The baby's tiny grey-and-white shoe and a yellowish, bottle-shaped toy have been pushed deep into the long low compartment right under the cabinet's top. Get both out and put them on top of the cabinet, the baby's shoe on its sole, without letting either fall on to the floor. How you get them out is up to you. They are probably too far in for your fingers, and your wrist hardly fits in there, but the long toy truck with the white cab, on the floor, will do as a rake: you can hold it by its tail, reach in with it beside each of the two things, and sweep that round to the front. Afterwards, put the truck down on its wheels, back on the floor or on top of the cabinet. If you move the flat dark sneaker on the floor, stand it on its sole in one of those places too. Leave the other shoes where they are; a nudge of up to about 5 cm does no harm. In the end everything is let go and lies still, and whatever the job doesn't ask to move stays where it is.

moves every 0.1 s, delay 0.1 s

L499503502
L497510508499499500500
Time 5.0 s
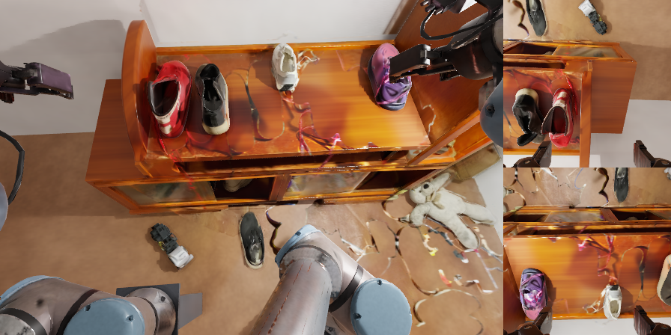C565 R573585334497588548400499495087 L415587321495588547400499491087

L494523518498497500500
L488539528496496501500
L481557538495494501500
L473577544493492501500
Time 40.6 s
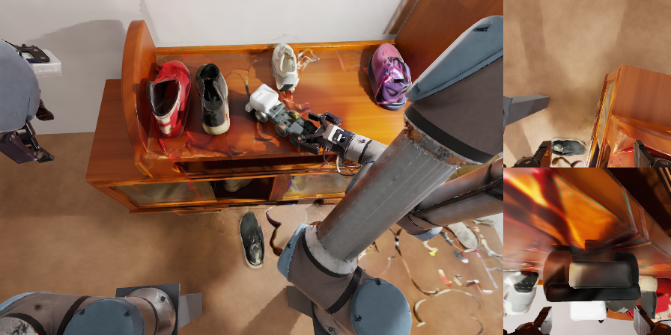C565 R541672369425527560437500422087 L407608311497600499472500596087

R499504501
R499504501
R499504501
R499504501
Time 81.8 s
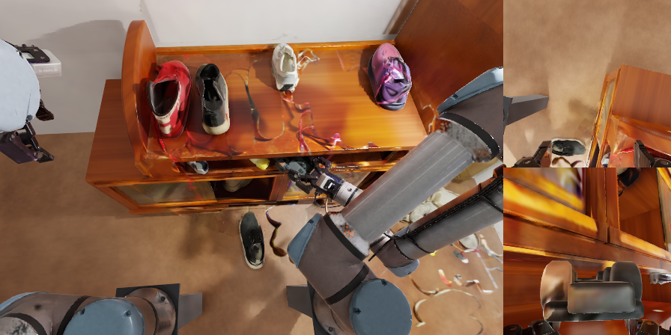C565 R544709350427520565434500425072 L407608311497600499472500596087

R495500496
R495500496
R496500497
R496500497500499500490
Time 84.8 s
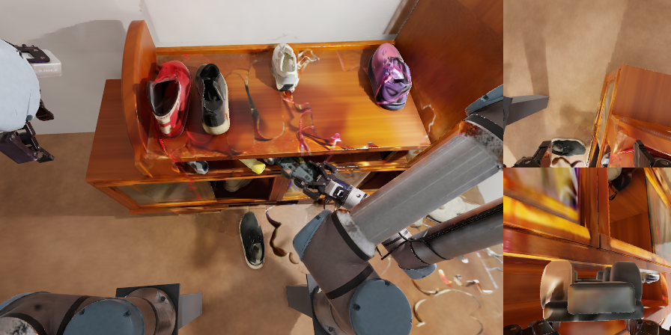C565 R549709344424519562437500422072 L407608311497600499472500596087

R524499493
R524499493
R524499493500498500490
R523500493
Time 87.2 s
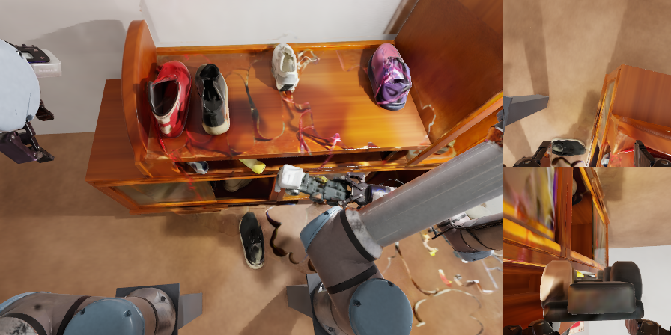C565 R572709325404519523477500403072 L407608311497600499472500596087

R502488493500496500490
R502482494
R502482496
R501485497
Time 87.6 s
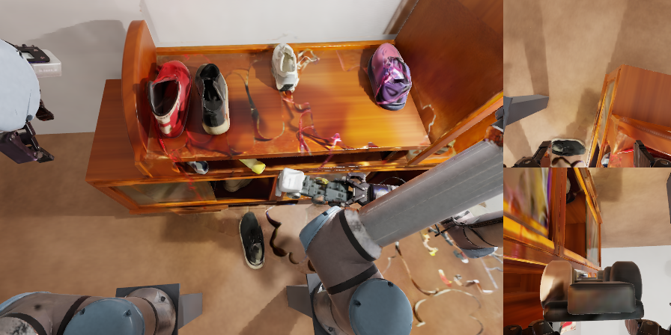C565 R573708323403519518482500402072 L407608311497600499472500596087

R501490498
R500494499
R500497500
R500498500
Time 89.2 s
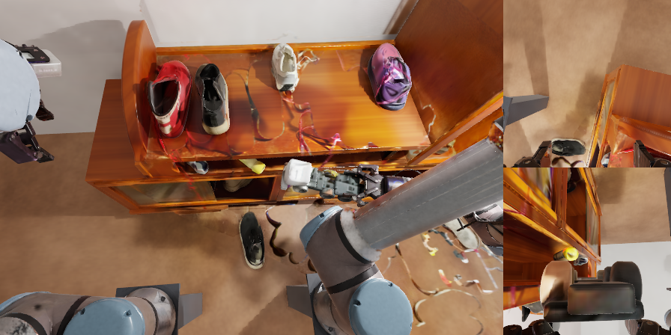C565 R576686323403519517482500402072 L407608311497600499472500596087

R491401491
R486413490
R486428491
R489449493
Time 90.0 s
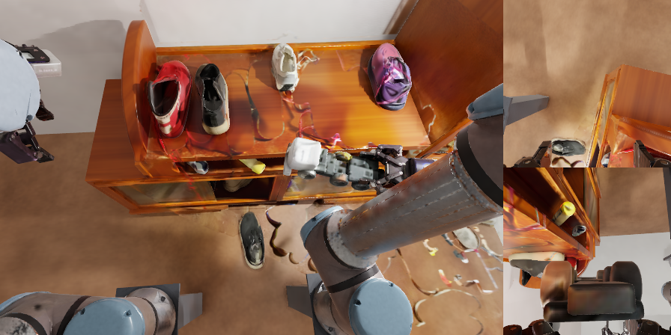C565 R572651320403519518481500402072 L407608311497600499472500596087

hold
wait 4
R502504506499502500490
R507512523498506498490
R515523546497513497490
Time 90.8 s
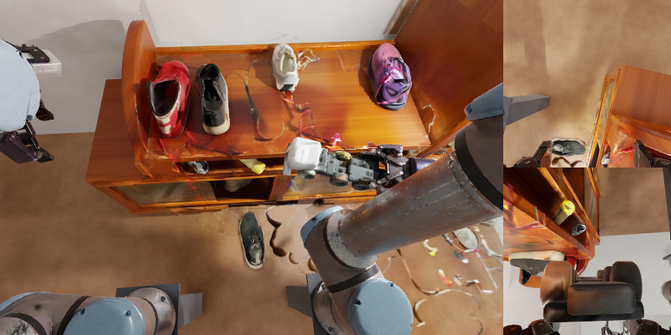C565 R572651320404519519481500402072 L407608311497600499472500596087

R523533573497520496490
R531540595497526496490
R537540611499530497490
R539536617501532499490
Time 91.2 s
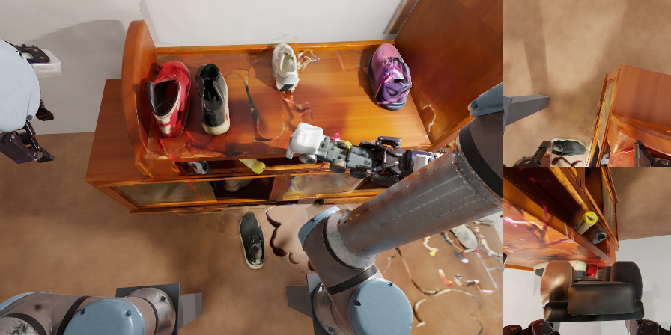C565 R575657331407522529470498405072 L407608311497600499472500596087

R537528613503530501490
R532519599504526503490
R524511575504520504490
R516505550503513503490
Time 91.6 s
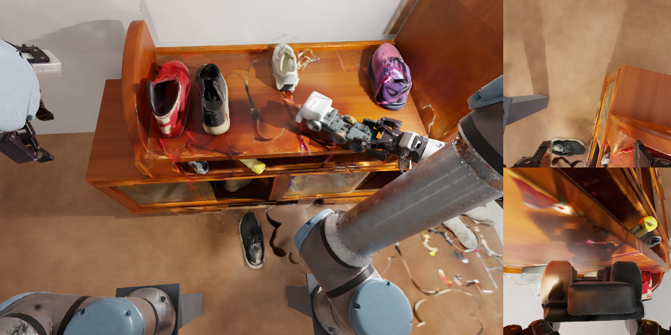C565 R585666361419522554445499417072 L407608311497600499472500596087

R509502529502508502490
R505501516501504501490
R503500508
R501500504
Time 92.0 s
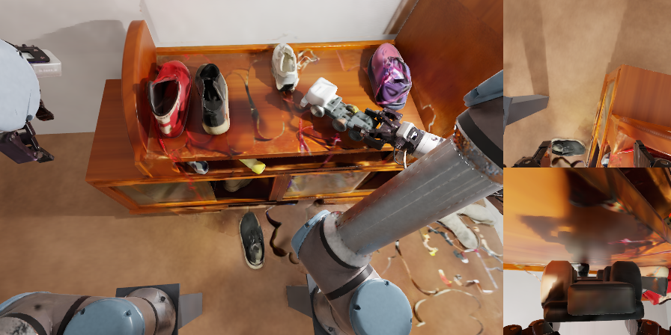C565 R587666370423519561438500422072 L407608311497600499472500596087

R501500503
hold
hold
hold
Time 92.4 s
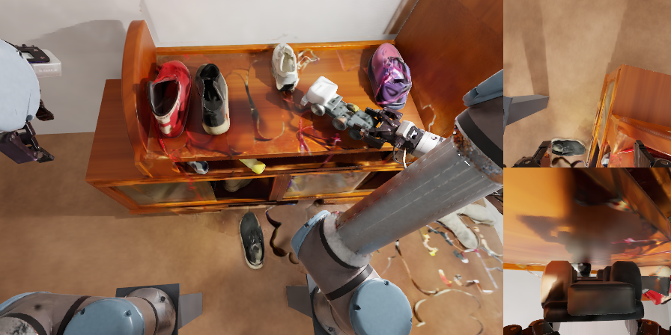C565 R588666371423519561437500422071 L407608311497600499472500596087

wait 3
R500503499
R500506499
R500508499
R500509499500501500490
R500509499
R499509499
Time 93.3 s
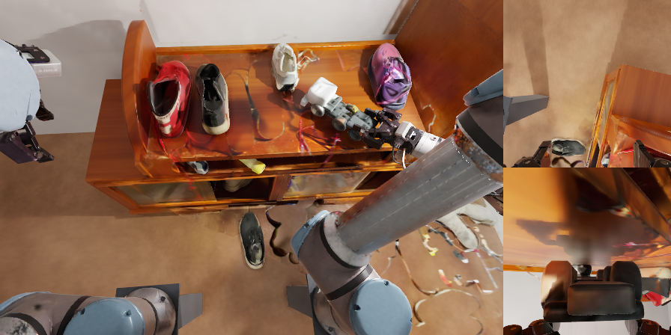C565 R588668371423519561437500422071 L407608311497600499472500596087

R499508499
R500507499
R500507499
R500506500
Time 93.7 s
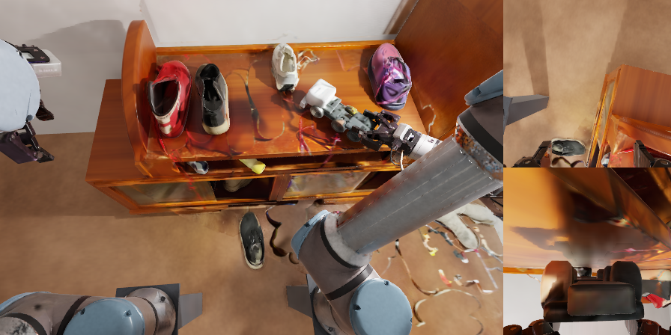C565 R588670371424519562437500422071 L407608311497600499472500596087

R500506500500501500490
R500505500
R500505500
R500505499
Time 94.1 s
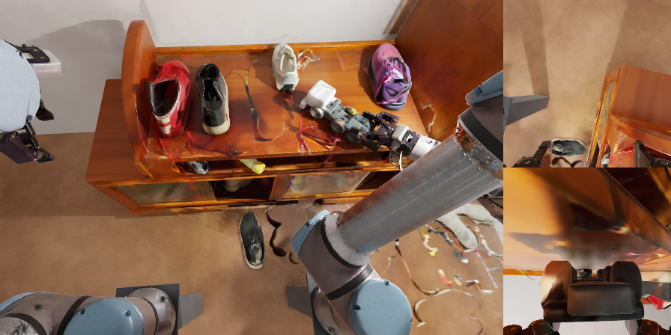C565 R588671371424519562437500423071 L407608311497600499472500596087

R500504499
R500504499
R500504500
R500504500
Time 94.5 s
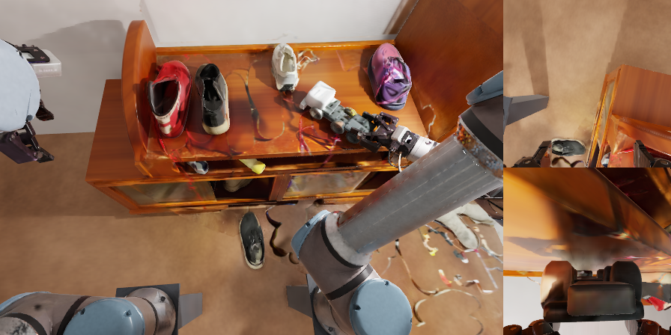C565 R588672371424519562436500423071 L407608311497600499472500596087

R500504500
R500504500
R499504500
R499503499
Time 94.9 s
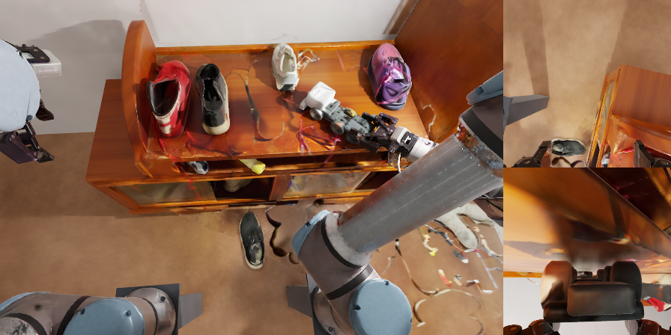C565 R588673371424519562436500423071 L407608311497600499472500596087

R499502499
hold
hold
hold
R500501500500501500516
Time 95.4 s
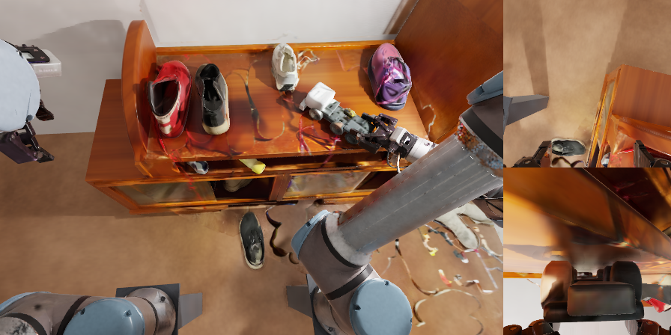C565 R588674371424519563436500423072 L407608311497600499472500596087

R500501500500501500516
R500500500500501500516
R501500500500500500516
R501499500500500500512
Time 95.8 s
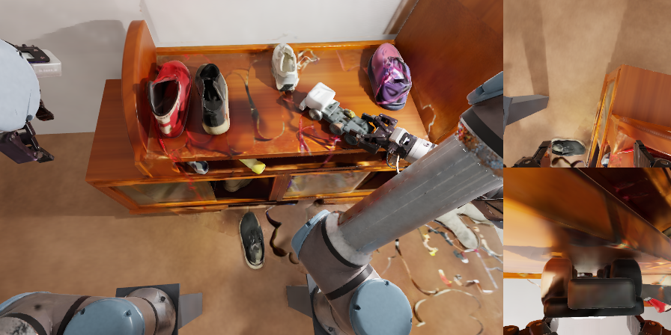C565 R587674371425519563436500423081 L407608311497600499472500596087

hold
hold
hold
hold
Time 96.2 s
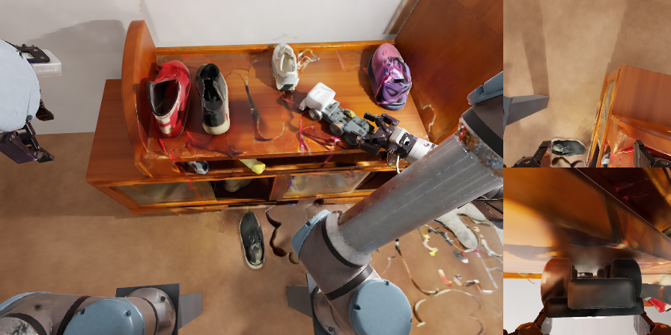C565 R588674371425519563436500423087 L407608311497600499472500596087

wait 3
R499494500
R499489500
R499486500
R499482500
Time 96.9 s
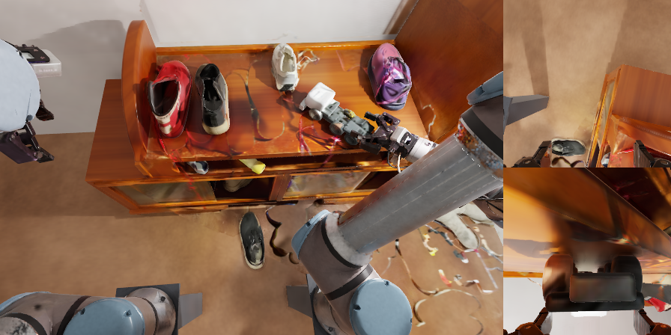C565 R588673371425519563436500423087 L407608311497600499472500596087

R499480500
R500481500
R500480500
R500479500
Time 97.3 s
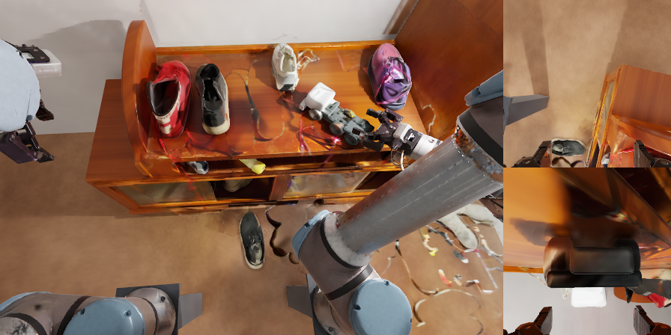C565 R588668371425519563436500423087 L407608311497600499472500596087

R500480500
R500485500
R500490500
R500495500
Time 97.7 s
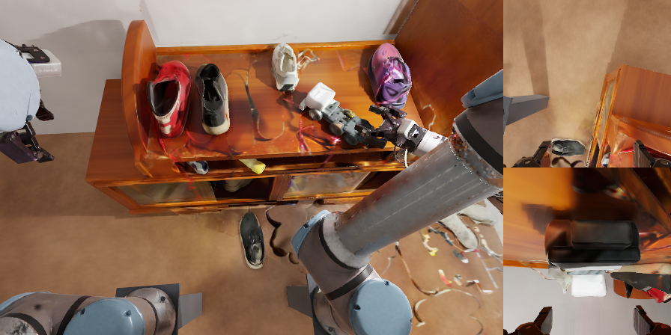C565 R588664371425519563436500423087 L407608311497600499472500596087

R500498500
hold
hold
hold
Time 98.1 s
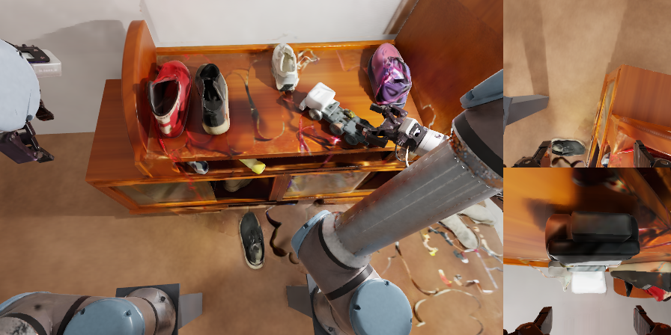C565 R588662371425519563436500423087 L407608311497600499472500596087

hold
R501501491499500499500
R503503465498501496500
R502507429495501491500
R496513392492502487500
R484521365489502484500
R482519389491502487500
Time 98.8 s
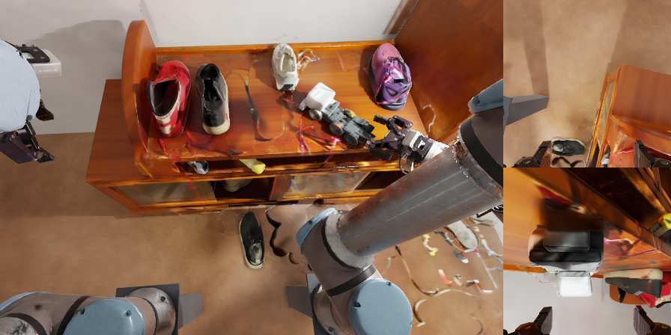C565 R589664357427526563435501424087 L407608311497600499472500596087

R468526386489502487500
R457532395488501489500
R451535404488501490500
R455531424489501492500
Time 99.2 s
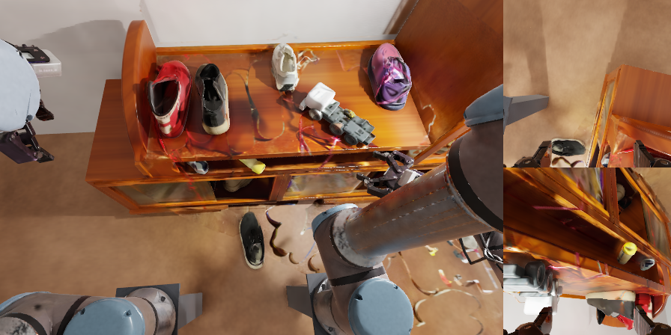C565 R583669328431539561434502425087 L407608311497600499472500596087

R467523449492501495500
R479515471495500497500
R488508485
R494504493
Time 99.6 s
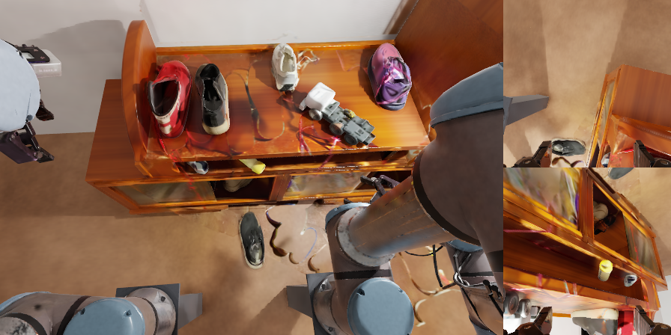C565 R575675313434547558434500425087 L407608311497600499472500596087

R497502497
R498501499
hold
hold
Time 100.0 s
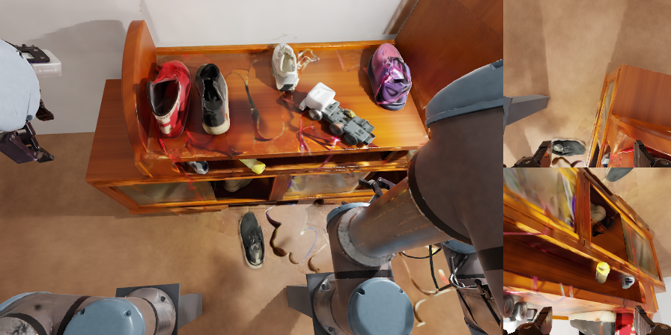C565 R573676312434548558434500425087 L407608311497600499472500596087

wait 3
R500501501
R501503502
R501507504499500499500
R502513506498500499500
R501518509497499498500
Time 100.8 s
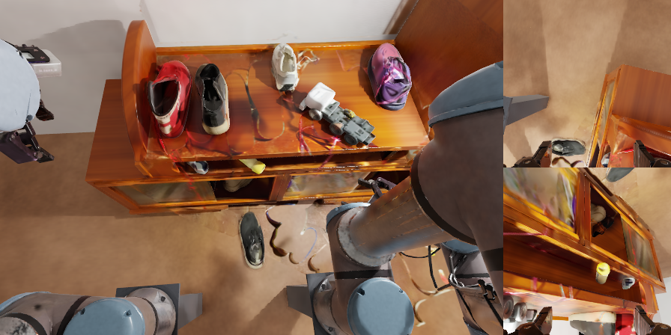C565 R573677313434549558434500425087 L407608311497600499472500596087

R501524513496499498500
R499528516495498497500
R498532520495498497500
R495536523495498497500
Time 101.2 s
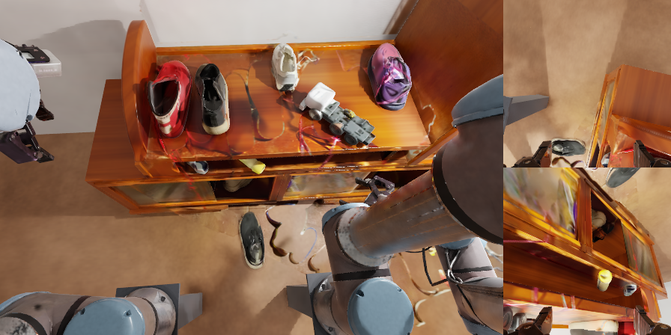C565 R574682315435552555435499424087 L407608311497600499472500596087

R491538526495497496500
R487540529495497496500
R482540531496497496500
R476540532496497496500
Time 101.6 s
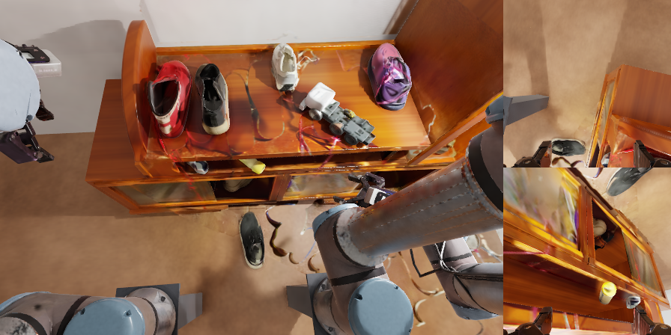C565 R572691321435556552437498423087 L407608311497600499472500596087

R471539532497497497500
R465538532498497497500
R459536530499497497500
R454534528500497498500
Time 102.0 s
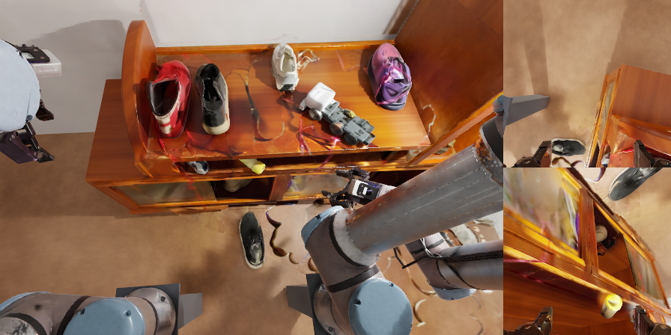C565 R566701329436559548439498421087 L407608311497600499472500596087

R449531525500496499500
R445527521501496499500
R443524517501496500500
R442521512502496500500
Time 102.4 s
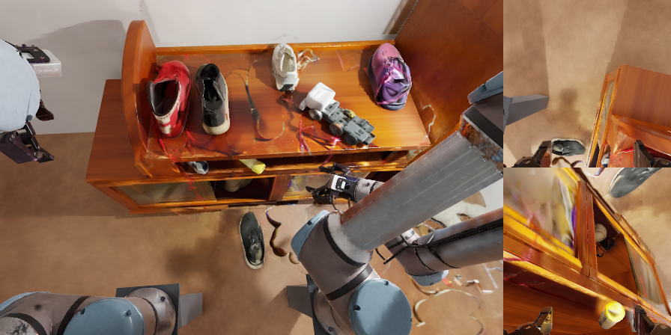C565 R556708335435560547441499420087 L407608311497600499472500596087

R443517508502496501500
R445514504502496502500
R449511501502496502500
R454509498501497502500
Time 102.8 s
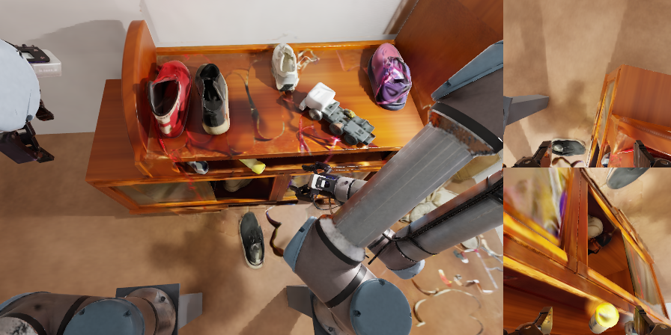C565 R541713338433559545444500417087 L407608311497600499472500596087

R460507497501497502500
R467505496
R476503497
R485502498
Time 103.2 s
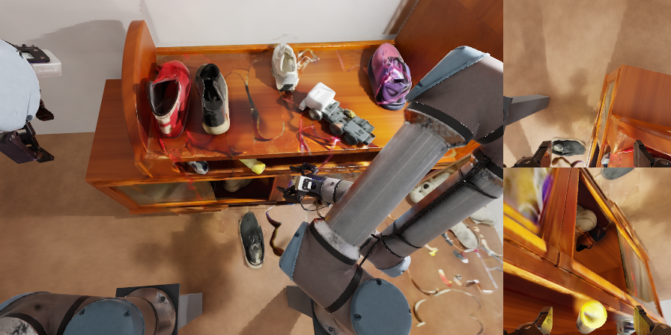C565 R531715337431558544446500416087 L407608311497600499472500596087

R491501498
R496501499
R498501499
hold
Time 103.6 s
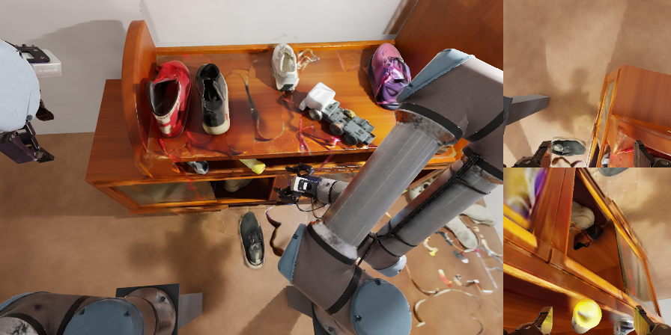C565 R528715337431557544446500416087 L407608311497600499472500596087

hold
hold
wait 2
R495500502499501498500
R490501505498502496500
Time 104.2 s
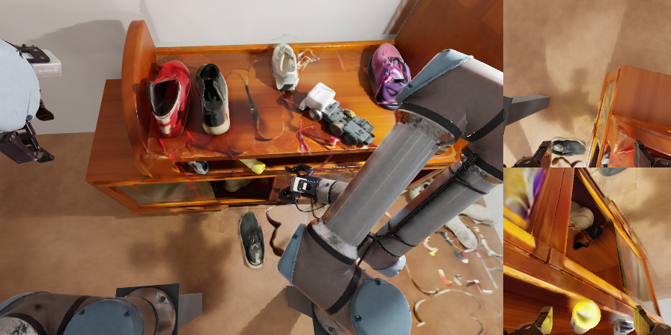C565 R528715337431557544446500416087 L407608311497600499472500596087

R485502506497503495500
R482503508497503495500
R481503510497504495500
R481503510497504496500
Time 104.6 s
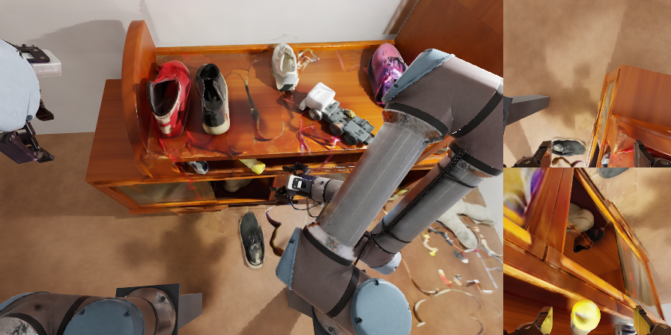C565 R525716338434561544445500417087 L407608311497600499472500596087

R481504511498505497500
R480504512499505498500
R481504512500505499500
R482505514501505501500
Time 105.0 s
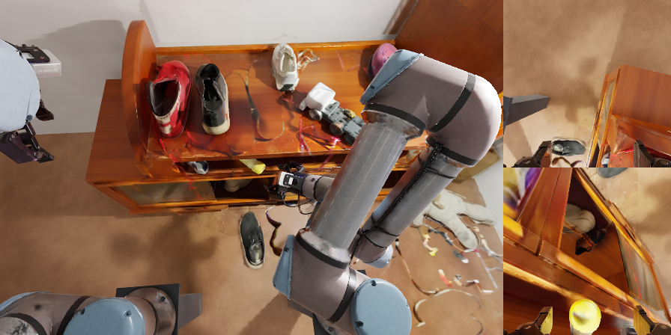C565 R520716340437563545442500419087 L407608311497600499472500596087

R482505515503506503500
R483505515504506504500
R484506516505506505500
R484505516505505506500
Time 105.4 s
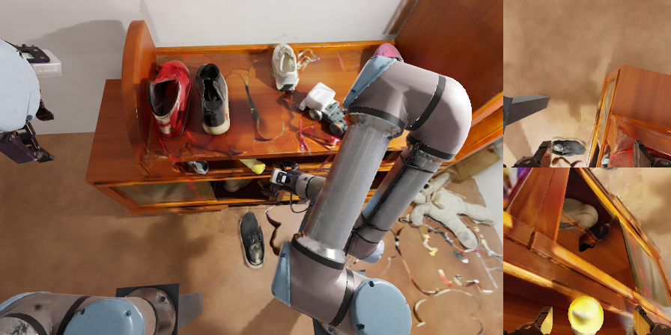C565 R516717343438562548438500421087 L407608311497600499472500596087

R485505516505505506500
R488504513504503505500
R489503512504503504500
R490503511504502503500
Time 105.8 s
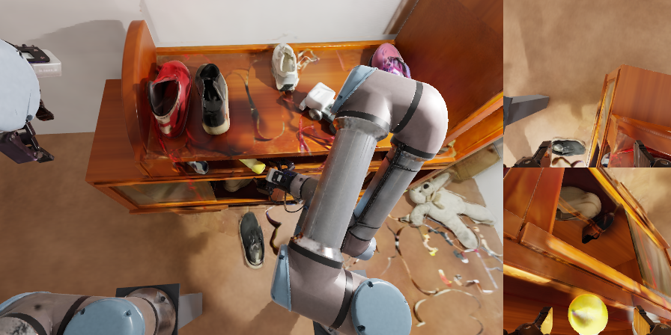C565 R512719347438557553435500424087 L407608311497600499472500596087

R490502511503502503500
R490502510503501503500
R491502510503501503500
R493502508502501502500
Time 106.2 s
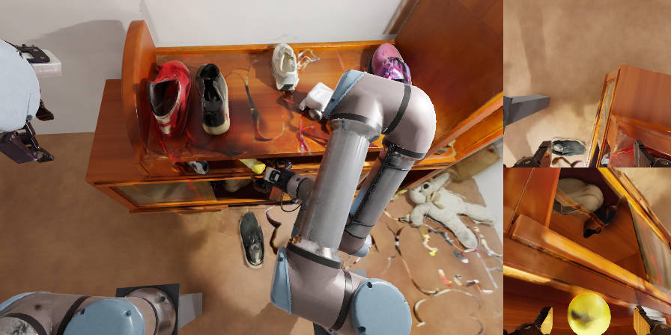C565 R510719349437554556433500426087 L407608311497600499472500596087

R494501507
R494501506501500501500
R494501506
R494501506501500501500
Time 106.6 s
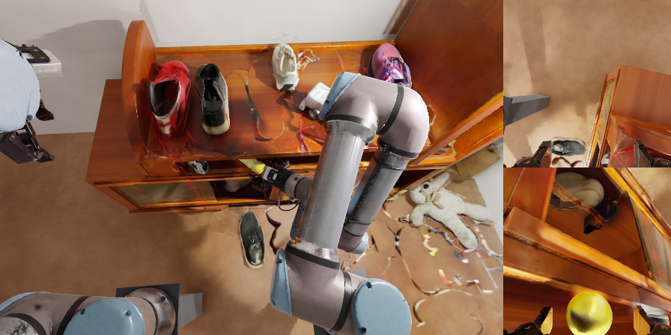C565 R508720351437552557433500426087 L407608311497600499472500596087

R495501506
R495501506
R496501505
R496501505501500501500
